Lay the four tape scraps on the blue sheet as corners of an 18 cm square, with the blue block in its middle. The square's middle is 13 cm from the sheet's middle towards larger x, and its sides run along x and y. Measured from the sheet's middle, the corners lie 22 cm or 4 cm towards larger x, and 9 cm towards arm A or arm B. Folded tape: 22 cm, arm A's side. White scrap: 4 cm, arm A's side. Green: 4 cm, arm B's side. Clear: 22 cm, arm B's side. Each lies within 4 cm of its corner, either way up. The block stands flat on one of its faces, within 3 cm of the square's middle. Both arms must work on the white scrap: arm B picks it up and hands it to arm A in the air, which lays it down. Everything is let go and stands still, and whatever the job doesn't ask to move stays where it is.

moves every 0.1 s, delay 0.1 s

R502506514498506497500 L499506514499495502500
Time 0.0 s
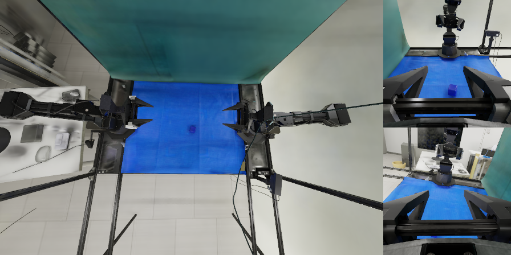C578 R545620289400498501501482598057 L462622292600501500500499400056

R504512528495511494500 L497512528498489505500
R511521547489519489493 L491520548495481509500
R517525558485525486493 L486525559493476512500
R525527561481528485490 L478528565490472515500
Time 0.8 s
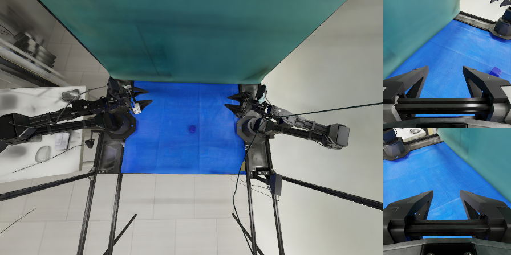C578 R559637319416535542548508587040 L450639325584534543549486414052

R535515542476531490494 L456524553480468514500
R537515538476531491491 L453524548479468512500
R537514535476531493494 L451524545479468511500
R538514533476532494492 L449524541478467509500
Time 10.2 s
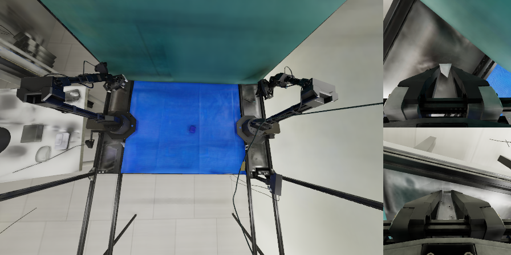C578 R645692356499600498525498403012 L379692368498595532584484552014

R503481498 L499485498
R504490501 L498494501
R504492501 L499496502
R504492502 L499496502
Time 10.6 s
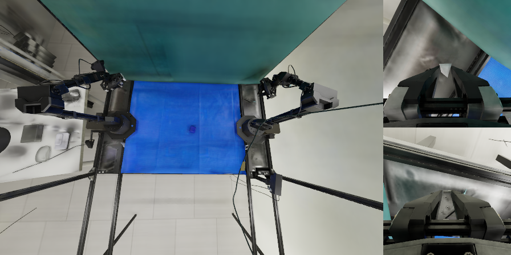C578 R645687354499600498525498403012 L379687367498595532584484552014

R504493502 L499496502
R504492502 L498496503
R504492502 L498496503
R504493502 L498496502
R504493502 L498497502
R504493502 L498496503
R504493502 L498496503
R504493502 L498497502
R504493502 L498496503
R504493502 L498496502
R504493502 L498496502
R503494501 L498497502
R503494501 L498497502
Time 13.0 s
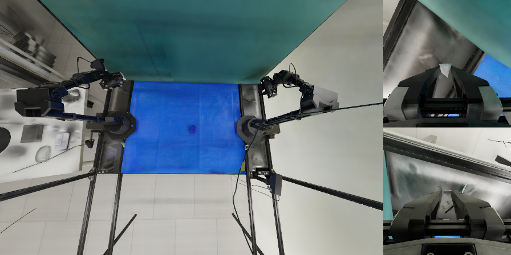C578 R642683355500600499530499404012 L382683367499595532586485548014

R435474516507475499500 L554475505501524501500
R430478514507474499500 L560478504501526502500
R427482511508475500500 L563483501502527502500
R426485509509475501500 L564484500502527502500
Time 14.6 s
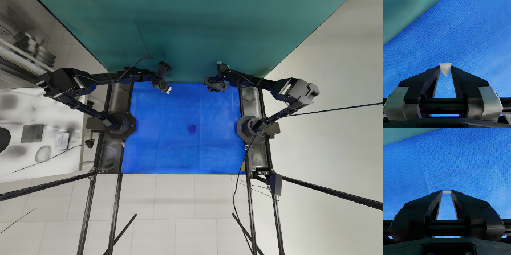C578 R542679357483597516596520482012 L466680356524595519580492440014

R453524492501491502500 L531524495502508499500
R464526494502493502500 L522524498502504498500
R477521499502497502500 L513520500501502498500
R485518500502498502500 L509514502
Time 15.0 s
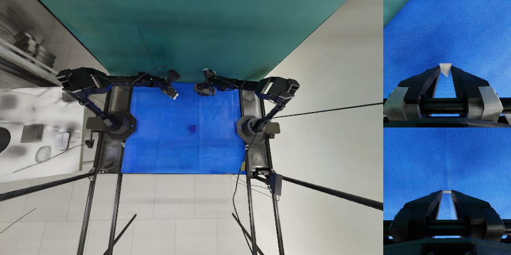C578 R528690353481597514598520492012 L476690353525595517574493433014

R491507502 L506506503
R493499501 L504500502
R495494501501499502514 L503496502501500499526
R495493501501499502513 L503495502501500499526
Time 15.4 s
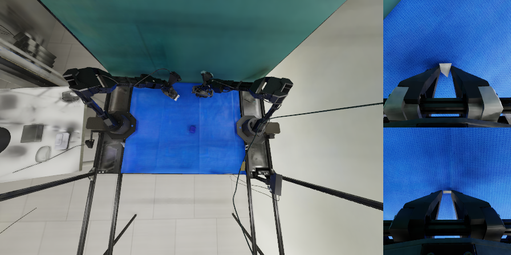C578 R526695353480597515598521493013 L477694353526595517573493433018

R495494501501500501509 L502495502501500499517
R496494501 L502495502
R496494501 L502495502
R496494501 L503494502
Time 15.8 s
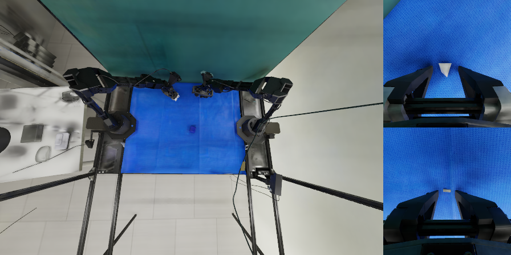C578 R526695353481597514598521493024 L477694353525595517573493433039

R496493501 L503494502
R497484500 L500485500
R499474498 L498475498
R509460502501502502500 L502462490501504499500
R517449506501505502500 L508453483502509499500
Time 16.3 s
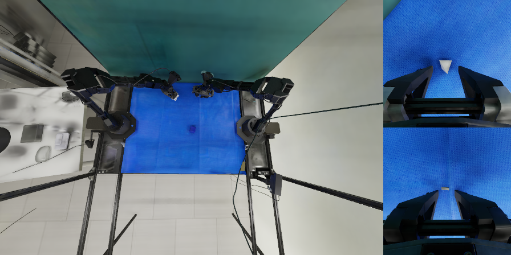C578 R527692353482597514598519492024 L476692352525595517573493432039

R539452511500511501500 L520453467502517499500
R557460514499515500500 L528455454502522500500
R569469514498519499500 L533462444502527500508
R572476512497520498500 L534466441503529500508
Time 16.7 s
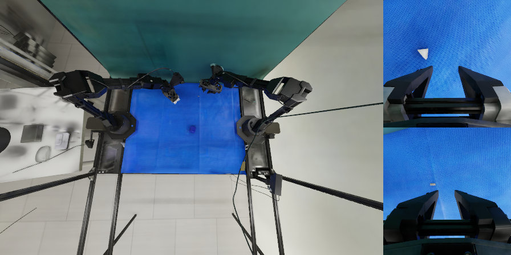C578 R541679356484598514596518480024 L481680340525596512557495418041

R573481508497522498500 L534472440503530500510
R573484504496523498500 L534476440502530500507
R573487501496524498495 L534481439502529500507
R574490500496525498495 L534488439502528500500
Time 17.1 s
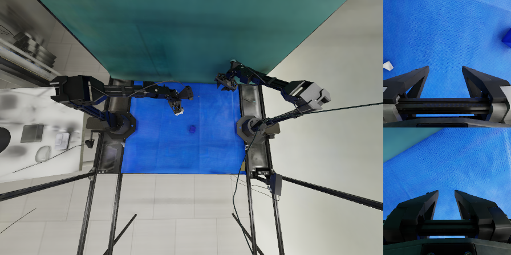C578 R567674359491599513588514455023 L492673318525597504522498403053

R574494496495527498495 L532495440501526500500
R574495494495528498500 L531499442501524500500
R574498491495529499500 L528504451500518499500
R573500488495530499500 L524509458500514499500
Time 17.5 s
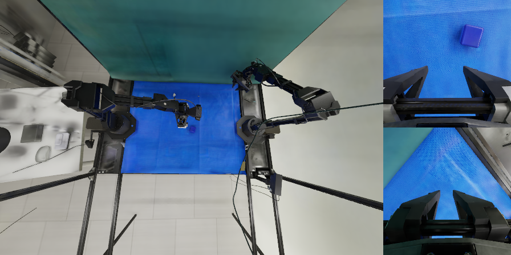C578 R593672358497600508569508428018 L502675297523597498490500401056

R573502485496532499500 L517513474500508498500
R572505483496533499500 L513515484500504498500
R569510480496533500500 L509507493
R565513478496532500500 L506498497
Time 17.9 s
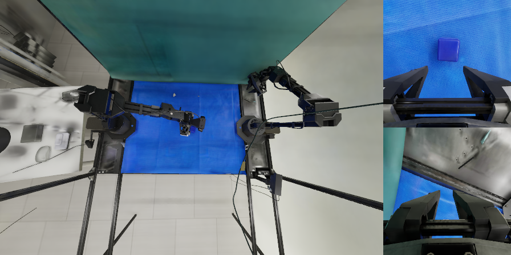C578 R618673353500600504537503407018 L506682287522598496480500402056

R553518479498528500500 L506491499500500497500
R544522480499523500500 L505491500500500497500
R529526485500515500500 L505490499500500497500
R518528489499510500500 L505490499500500497500
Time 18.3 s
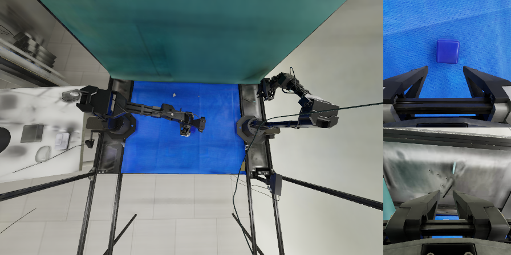C578 R637680346501600502505502400018 L507683287522598496480500402056

R507519494499505500500 L505490499
R502509496 L505490499
R501504496 L505491500
R500503497 L504491500
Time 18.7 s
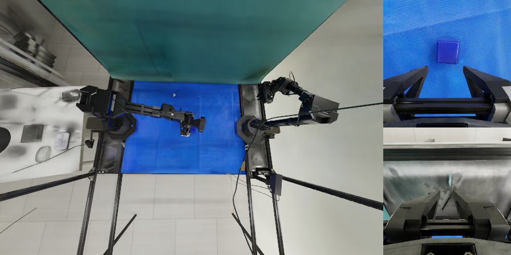C578 R640685345501600502500502400018 L507683287522598496480500402056

R500502496 L504491499
R500502497 L504490500
R501502496 L504490499
R501502497 L504490499
R500502497 L504491499
R500502497 L504490500
R500501497 L504491500
R500502497 L504491499
R501502496 L503492500
R501501497 L504491500
R500502497 L504491500
R500502497 L504492500
R500502497 L503492500
R500501497 L504491499
R500502497 L504491500
R500502497 L504492499
R501501496 L503492500
R501502496 L503492500
R500502497 L503492500
R500502497 L503492499
R500502497 L504491499
R501505496 L505494499500501498500
R500507496 L506495498499502497500
R500509495499502500500 L507497497499503497500
